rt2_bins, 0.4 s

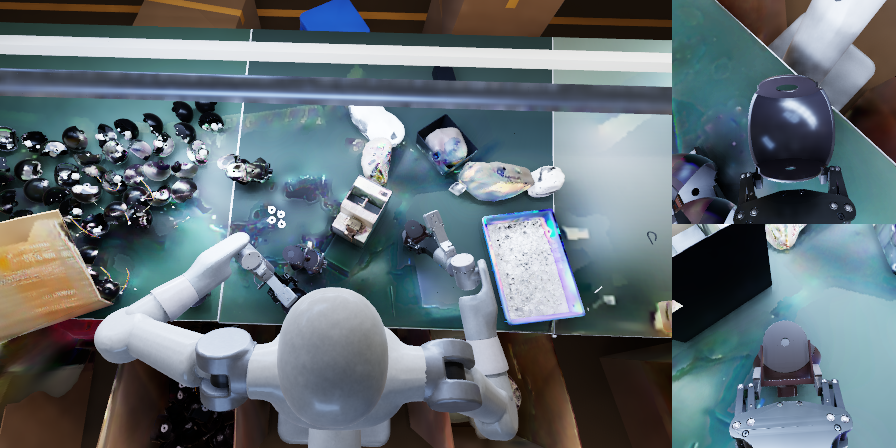R 382 -267 89, 56 29 -77, 46 -89 1, 59. L 199 164 40, -33 -40 -86, -75 66 -3, 59. Camera 62 5 1277, 29 1 -96, 3 -100 0

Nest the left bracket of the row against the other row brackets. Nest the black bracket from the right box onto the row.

0 125 131 153 132 136 146 188 139 133 160 104 58 82 190
